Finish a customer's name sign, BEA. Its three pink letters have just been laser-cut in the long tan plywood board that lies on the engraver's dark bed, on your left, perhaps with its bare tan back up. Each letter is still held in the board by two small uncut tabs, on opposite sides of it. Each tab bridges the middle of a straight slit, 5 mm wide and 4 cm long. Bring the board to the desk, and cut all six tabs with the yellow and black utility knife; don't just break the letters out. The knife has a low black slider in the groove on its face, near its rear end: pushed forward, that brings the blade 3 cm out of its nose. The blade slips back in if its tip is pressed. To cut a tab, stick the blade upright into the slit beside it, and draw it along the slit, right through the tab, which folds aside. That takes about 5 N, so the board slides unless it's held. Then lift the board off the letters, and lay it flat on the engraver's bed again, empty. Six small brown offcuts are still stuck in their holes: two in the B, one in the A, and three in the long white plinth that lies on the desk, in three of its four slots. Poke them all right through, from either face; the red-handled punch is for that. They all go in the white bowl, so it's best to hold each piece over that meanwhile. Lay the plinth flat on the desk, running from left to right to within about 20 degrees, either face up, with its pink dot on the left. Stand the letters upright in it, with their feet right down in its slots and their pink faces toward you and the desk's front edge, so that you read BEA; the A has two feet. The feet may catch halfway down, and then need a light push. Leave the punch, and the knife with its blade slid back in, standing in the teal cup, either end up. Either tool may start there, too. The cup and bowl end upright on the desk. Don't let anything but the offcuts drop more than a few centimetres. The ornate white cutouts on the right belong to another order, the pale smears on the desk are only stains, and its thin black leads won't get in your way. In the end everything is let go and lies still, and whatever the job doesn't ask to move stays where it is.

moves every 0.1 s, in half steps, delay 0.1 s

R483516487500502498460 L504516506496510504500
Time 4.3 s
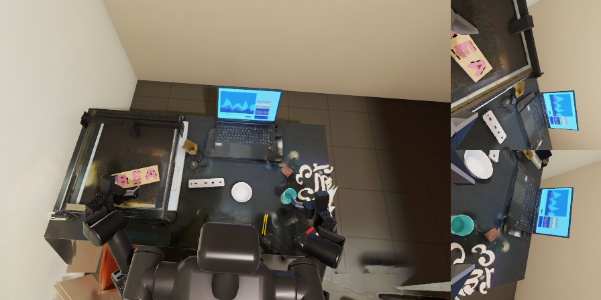C565 R590774325484557581598500520107e574769209 L401774338534556575590502457107e424771233

R469532474502506496460 L509532512492520508500
R441562449502508498460 L513560521485534515500
R425582434502512498460e433430363 L517578529481546521500e415466518
R420598422500514502465e471404357 L518588539479548523500e412462536
R426606416498512502478 L514594541477546525500
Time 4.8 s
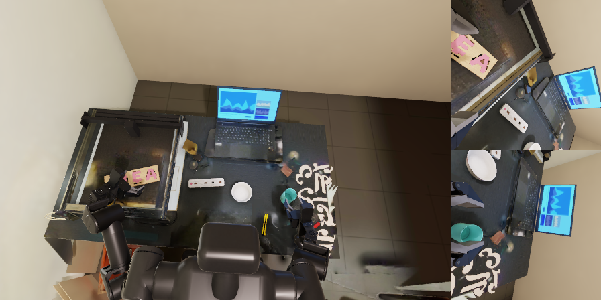C565 R578787315495552585599494509039e561759189 L405790344546570554571507430107e412766239

R430612415496516504492 L518590547479544523500
R428610418498520506500e491434442 L519588553481542523500
R432610419496520508500e498454464 L519586557483540521500
R434614419494520508500 L517582561483538521500
R442608429496522506500 L515580563485534521500
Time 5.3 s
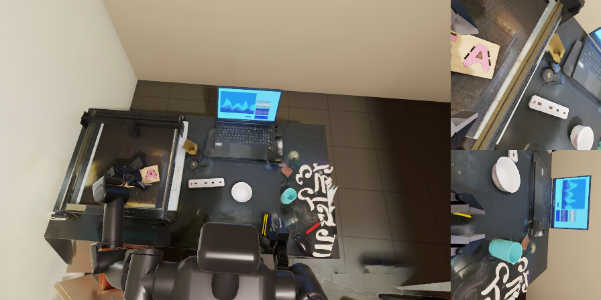C565 R564811298509551586600497492032e557745173 L410812355546585525542504409107e402759257

R447608435496522506500e501514510 L515576563487530519500
R464580460496512504500e517522515 L512554545493518510500
R477556481498504504500 L511532529498508502500
R494522498 L503516514
R496510498e512506505 L502504506
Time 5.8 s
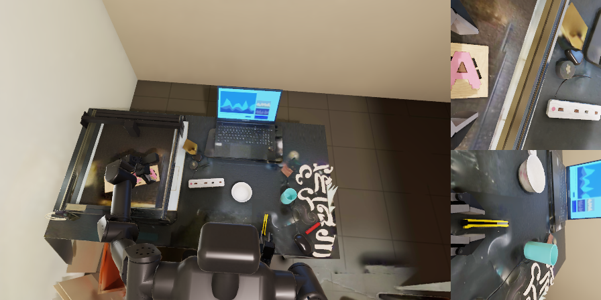C565 R556830286518553583598500479032e557747175 L412828365540591510524500403107e407753279

Re516502501 L502498504
hold
hold
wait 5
R500510508 L502512502
R503518514 L506524504
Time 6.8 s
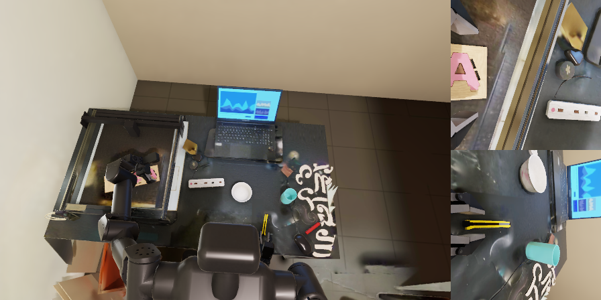C565 R555832287518553583598500479032e559748176 L412829365540591510524500403107e408752281

R503524514e537524522 L506530502
R503528512e547526526 L506530502
R496524508 L502522502
R496514504 L502514502
R498508500e524506509 L500504502
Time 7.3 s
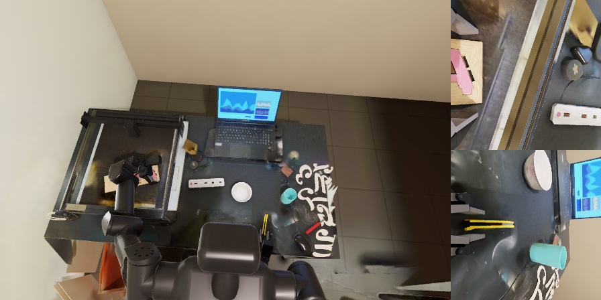C565 R556837289518553583598500478032e564753180 L413835365540591510524500403107e411751284

Re524504507
hold
hold
hold
hold
R500500500498498500469 L500500500500502500460
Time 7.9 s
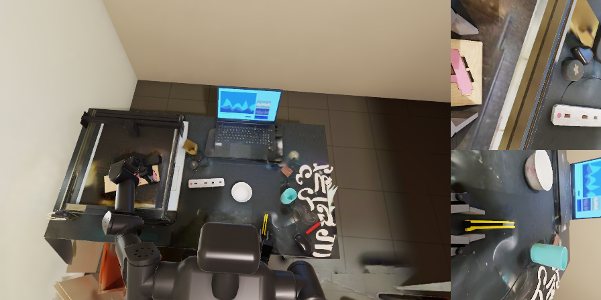C565 R555838289518553583598500478032e567753182 L413836366540591510524500403107e411751285

R500500500498498500469 L500500500500502500460
R500500498500500498481e537504510 L498500500500500500460
R502500498500500498486e545504514 L498500500500500500460
R496488502500496500486 L500488500500500500460
R498476502500500500486 L500476500500500500460
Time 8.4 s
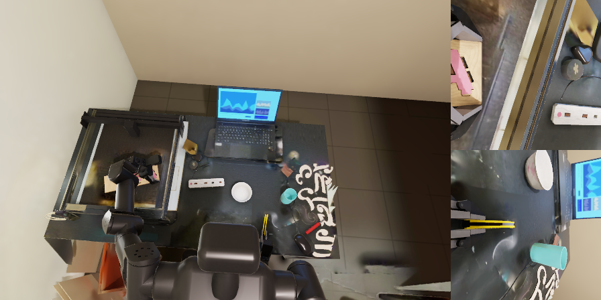C565 R556837289518553583598499479015e573754183 L414835366540591509523500403093e411751285

R495456516506504500490 L496440500
R489444529510506497490e516502507 L494412498
R486458533510508497490e513512517 L512404501504498502490
R482476533510504499490 L532414496504496500490
R485488523508502500490 L568446495504496498490
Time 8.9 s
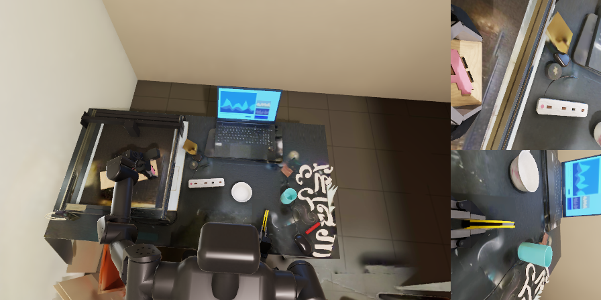C565 R553828294523548585597499474015e575754184 L418814366541591510525500403093e407754276

R491496514506502500490 L590472495506494498490
R495498510e513512517 L612484494506494494490
R494498508e521510519 L612484494506494494490
R492496508 L616484492504492494490
R494498506502502500490 L620484490504492494490
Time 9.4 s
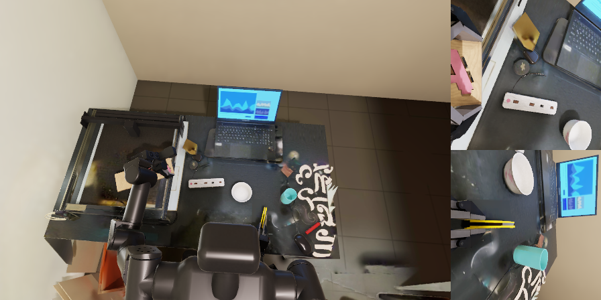C565 R552828296524546586596499474015e576757188 L443808366542589518532504405093e415762271

R496500506 L626484490506492494490
R496498506e511508513 L628484488506490494490
R498498504e517506515 L631488481504490492490
R496496506 L635490477502488492490e558516499
R496498504504500500490 L635494471500486494490e560512501
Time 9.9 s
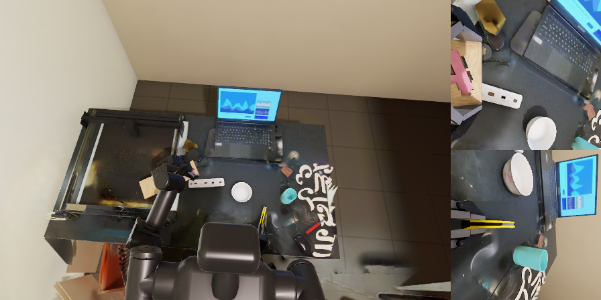C565 R551828297525546586596499472015e577758190 L474805362544586526544505410093e432768269

R498498504 L635494469502488494490
L634502459500486494490
R498498504e510504509 L630512447496482494490
R496498504e513504511 L619528430494482496490e575510470
R496498504 L606540417492482498490e547506474
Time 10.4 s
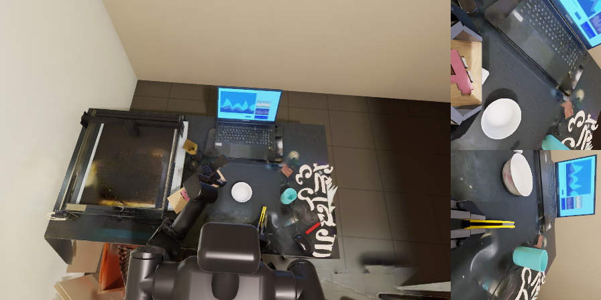C565 R551829298525544586596499472015e578759191 L506807352541585533558503419093e449771265

R498498504 L573558402488484503490
L545566394488486505490
R498498504 L509578391490490506490
L486584389490494506490
L471592393490494506490
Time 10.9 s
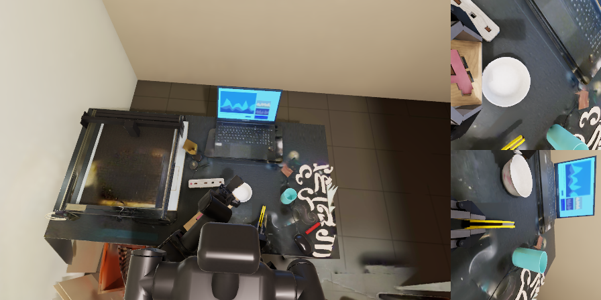C565 R550829298525544586596499472015e579759192 L514824327533589531567501426093e453774252

R498498502 L463594404490496506490
R496498502e506506510 L471584435492498504490
R496500504502502500490e507506512 L480574463494498504490
R498498504 L489546485e486500495
L497526490e482502507
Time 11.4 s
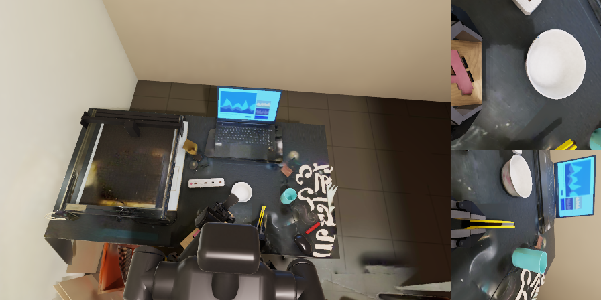C565 R550829298526544586596500472015e579760193 L510841315530591528569500428093e451775237

L492510502
L496504500
hold
hold
R486490507506488492490 L498502500500500500514
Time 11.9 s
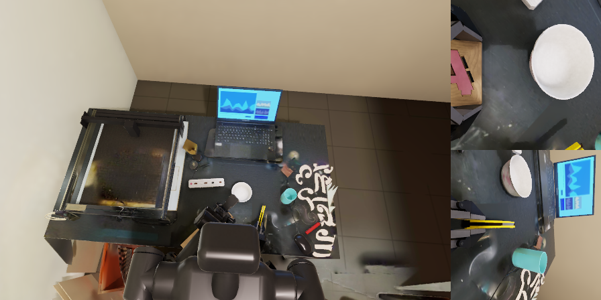C565 R550829298526544586596500472015e580760193 L509843314530591528569500428093e449775238

R470480509511474485490 L498502500500500500514
R453474514517458477490 L498488498500500500512
R441466517520446469490 L498476498500500500505
R437466517520442465490 L484460501500508496500e455500524
R437466519520442463490 L468450504498514494500e430498534
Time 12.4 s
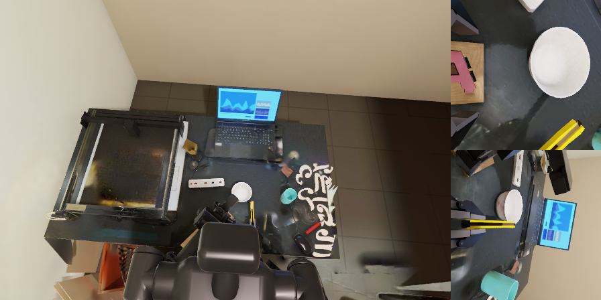C565 R538822301501528596598481504015e587760198 L509840313531591527568498427106e447775239

R437468519520444463490 L443448515500518494500
R437470519522444461490e538498538 L442450511497522490500
R439472519520446459490e534498540 L432452511497522490500
R443474521520448459490 L435450515499522490500
R439474521520448459490 L437452513499524490500
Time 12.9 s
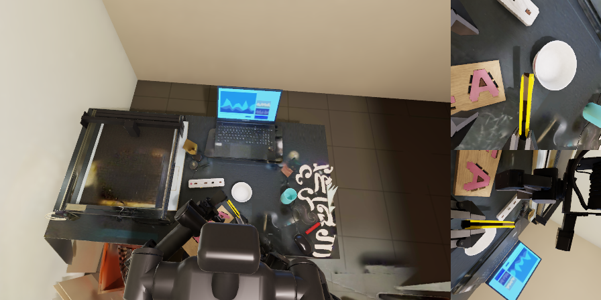C565 R521815305459519589570444544015e599759208 L497827314544588516553489416106e425772247

R441478521520450457490 L437454513497524490500
R439478519520450457490 L437454513498524492500
R441480521520452455490 L439454513498526492500
R441482521520454455490 L440454511497526490500
R439484521520454455490 L439456513497526490500
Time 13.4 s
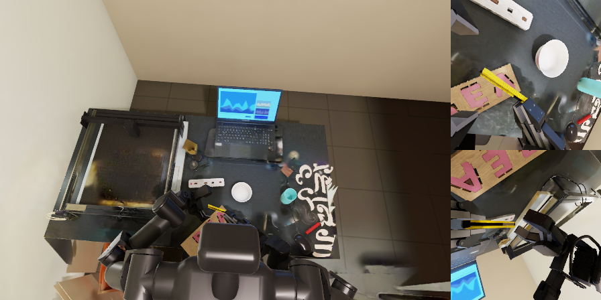C565 R505811308431530565515417554014e604759223 L483815315556583500528480406106e405762252

R439486521520456453490 L441458513496526492500
R435484523522456453490 L443456515496526492500
R431486521522458453490 L459470512498524492500
R433490523522460451490 L472486507498520494500
R445494519516468463490 L498508498498510496500
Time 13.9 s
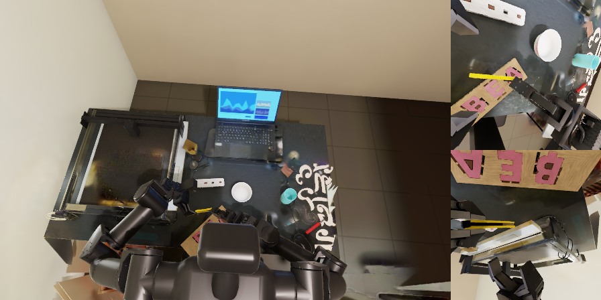C565 R489811311428556542455417534014e600762242 L472805316561577482503475403106e394752256

R459492518515478473490 L514524497
R481498511507490486490 L516518493
R490494504 L508506498
hold
hold
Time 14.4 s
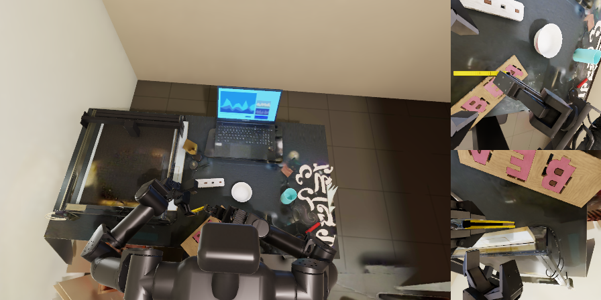C565 R482810314433564538439424521014e595763253 L473808316562576480500474403106e395753257

hold
L504506498500500500460
L506512496500500500460
L510522492498500500460
L513528487498498500460
L517528487498500500460
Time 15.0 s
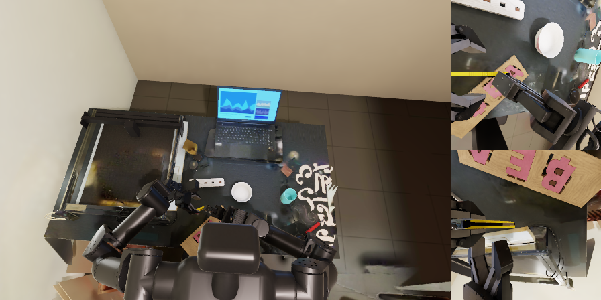C565 R482810314433564537439424521015e594763253 L474811315561576480500475403059e396754257

L521528489498500500469
L518522493500500500485
L514514495
L506508498
hold
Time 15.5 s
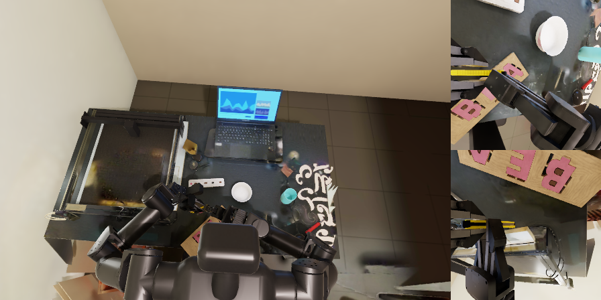C565 R482810314433564537439424521015e594763253 L478816313561576480500474403022e398756256

hold
hold
L500500500500500500495
L502500500500500500495
L502500500500500500495
L500500500500500500495
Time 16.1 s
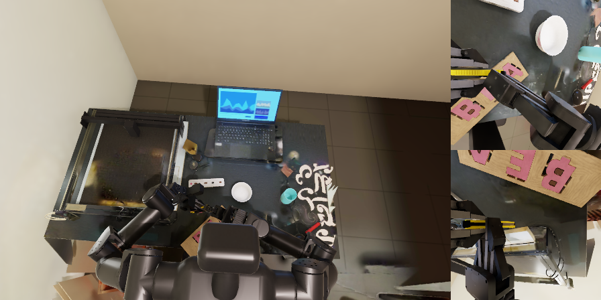C565 R482810314433564537439424521015e594763253 L478816313561576480500474403017e399756256

L500500500500500500495
L500500500500500500495
L500500500500500500495
L500500500500500500495
L494504498500500500495
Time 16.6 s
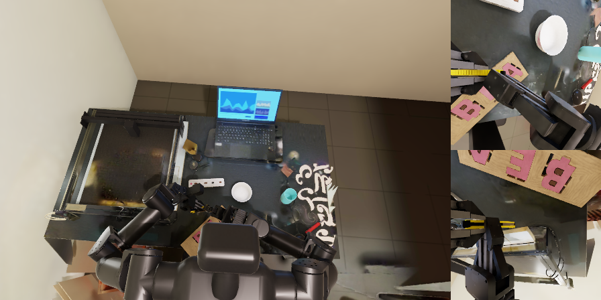C565 R482810314433564537439424521015e594763253 L478816313561576480500474403011e399756256

L488508499500500500495
L478514495498498500495
L468522494498498502508
R502500504 L460530494
R504500506 L456532496498498506500
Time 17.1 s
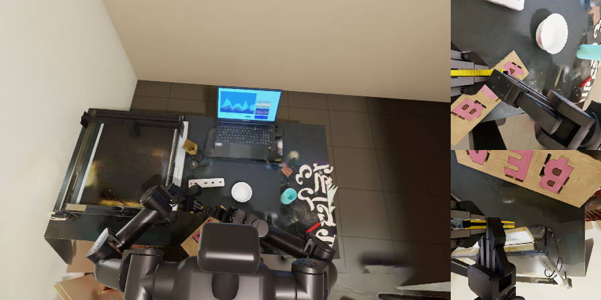C565 R482810313433564537439424521015e594763253 L476818312563575479499474403011e398756255

L470522496
L474516497
L482510497
L488508499
L490506499
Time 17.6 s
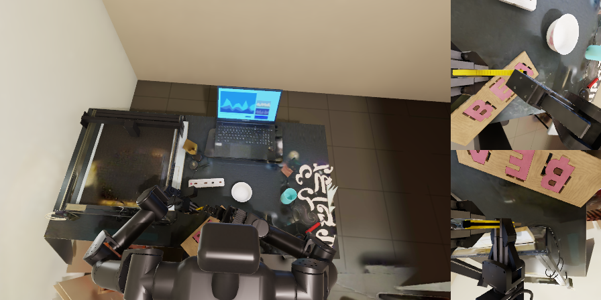C565 R482810313433564537439424521015e594763253 L471821312562576479499474403011e396755253

L492504498
L492504498
L492504498
L492504498
L492504498
L492504498
R500500502500500500516 L496502500500500500490
R500500502500500500516 L500500500
R498502502500500500513
R492508500
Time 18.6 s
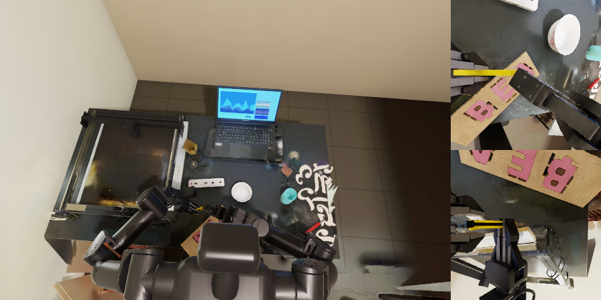C565 R482810314433564538439424521027e594763253 L471822312562576479500474403011e396755253

R484512503
R478514505
R480512501
R484510499500496500500
R488506495
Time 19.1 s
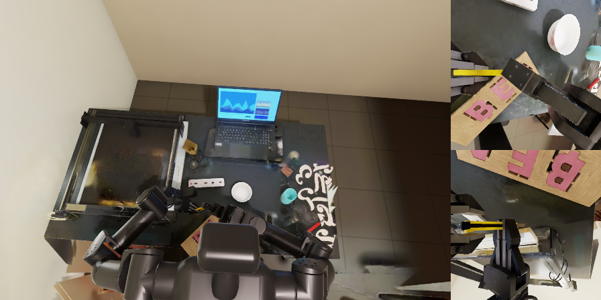C565 R480813317433564538439424521029e592764255 L471822312562576479500474403011e396755253

R490502495
R492500492
R492500490
R492500490
R492500490
R492500490
R492500490
R494500494
